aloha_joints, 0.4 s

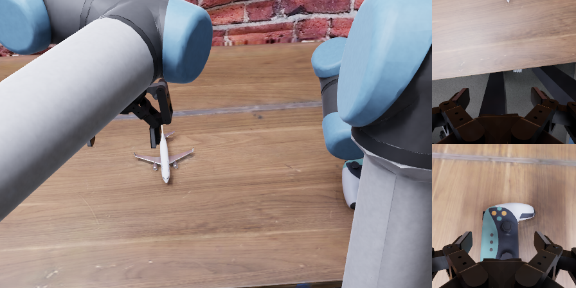R joints -190 -72 121 -147 -119 74, 509 -321 85, 3 -49 -87, -100 -7 0, 85. L joints -212 -103 108 -89 -93 -24, 376 159 298, -13 1 -99, -13 -99 0, 85. Camera -193 76 845, 71 -7 -70, -9 -100 0
[-3.697, -1.792, 1.893, -1.556, -1.628, -0.415, 1.00, -3.313, -1.253, 2.119, -2.568, -2.076, 1.297, 1.00]

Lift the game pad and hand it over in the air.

[-3.715, -1.733, 1.853, -1.562, -1.660, -0.563, 1.00, -3.304, -1.248, 2.113, -2.563, -2.077, 1.307, 1.00]
